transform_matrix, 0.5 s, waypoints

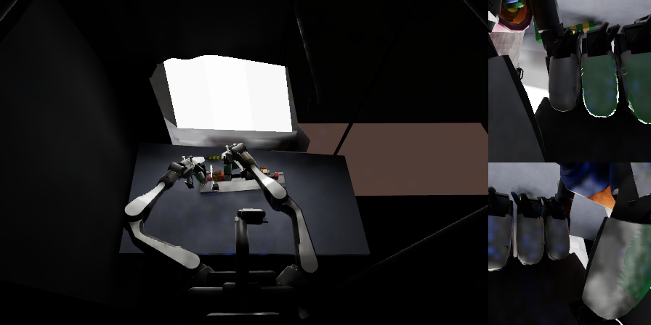R 509 96 94, -52 45 -73, -83 -5 56, 42, tips 29 107 71, 31 39 76, 19 75 5, 35 73 -7, 50 72 -24. L 494 210 86, -14 -78 -61, 93 10 -34, 26, tips 39 -104 65, 38 -52 69, 19 -76 8, 34 -74 -5, 46 -74 -24. Camera -182 24 1294, 54 -1 -84, 0 -100 1
right matrix: -0.209 -0.830 -0.517 0.509 -0.894 -0.052 0.445 0.096 -0.397 0.556 -0.731 0.094; gripper: 0.042; thumb: 0.029 0.107 0.071; index: 0.031 0.039 0.076; middle: 0.019 0.075 0.005; ring: 0.035 0.073 -0.007; little: 0.050 0.072 -0.024
left matrix: -0.328 0.934 -0.141 0.494 0.615 0.098 -0.782 0.210 -0.717 -0.343 -0.607 0.086; gripper: 0.026; thumb: 0.039 -0.104 0.065; index: 0.038 -0.052 0.069; middle: 0.019 -0.076 0.008; ring: 0.034 -0.074 -0.005; little: 0.046 -0.074 -0.024

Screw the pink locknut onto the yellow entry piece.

right matrix: -0.209 -0.827 -0.522 0.507 -0.896 -0.052 0.441 0.096 -0.392 0.559 -0.731 0.094; gripper: 0.030; thumb: 0.029 0.108 0.071
left matrix: -0.324 0.936 -0.136 0.496 0.596 0.090 -0.798 0.206 -0.735 -0.340 -0.587 0.088; gripper: 0.023; thumb: 0.039 -0.105 0.066
